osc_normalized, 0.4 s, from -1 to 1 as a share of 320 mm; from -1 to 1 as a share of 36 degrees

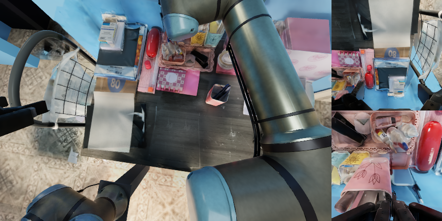R 842 93 235, 46 -2 -89, 0 100 -2, 3. L 380 361 439, 49 0 -87, 0 100 0, 88. Camera 364 45 688, 15 9 -98, 13 -99 -7

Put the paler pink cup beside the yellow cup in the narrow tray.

[0.021, 0.036, -0.059, 0.003, -0.017, -0.007, 0.99, 0.000, 0.000, 0.000, 0.000, 0.000, 0.000, -1.00]
